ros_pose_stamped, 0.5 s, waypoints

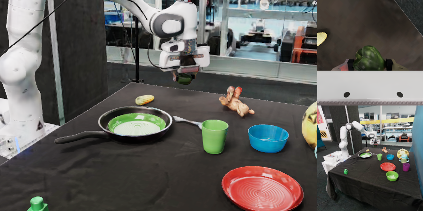R 464 368 94, 0 -1 -100, 71 70 0, 60. Camera 913 -956 528, -36 86 -37, 92 39 0
pose: {position: {x: 0.4637, y: 0.3678, z: 0.0941}, orientation: {x: 0.387, y: 0.922, z: -0.002, w: 0.003}}
gripper: {position: 0.0599}

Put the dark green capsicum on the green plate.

pose: {position: {x: 0.4620, y: 0.3671, z: 0.0985}, orientation: {x: 0.381, y: 0.924, z: 0.000, w: 0.000}}
gripper: {position: 0.0192}
